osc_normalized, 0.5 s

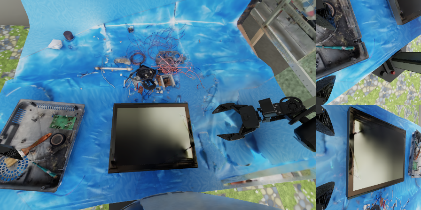R 282 -264 138, 5 71 -70, 100 -3 5, 92. L 158 480 137, -26 -45 -85, -87 49 0, 92. Camera 148 42 679, 40 -12 -91, -9 -99 9

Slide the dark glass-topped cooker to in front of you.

done
